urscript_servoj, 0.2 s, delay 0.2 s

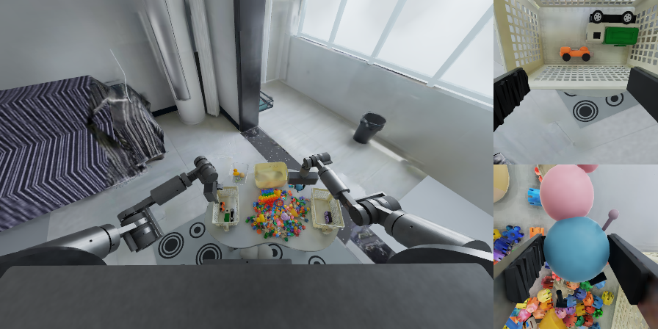R joints 136 -77 -97 -35 -1 76 18, 652 -344 84, 14 -11 -98, -10 -99 10, 49. L joints 49 89 -44 -61 -27 92 31, 542 171 178, 1 -9 -100, -100 -7 -1, 81. Torso joints 11. Base. Camera 62 -2 1029, 64 0 -77, 0 -100 0
servoj([2.3702, -1.3451, -1.6960, -0.6107, -0.0207, 1.3262, 0.3227]) # right
rq_move(125) # right
servoj([0.8620, 1.5464, -0.7726, -1.0618, -0.4687, 1.6063, 0.5419]) # left
rq_move(40) # left
set_torso([0.011])
set_base([0.000, 0.000, 0.0000])

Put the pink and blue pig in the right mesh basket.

servoj([2.2768, -1.2942, -1.6186, -1.0096, 0.0354, 1.6656, 0.3033]) # right
rq_move(171) # right
rq_move(43) # left
set_base([0.000, 0.000, 0.0011])
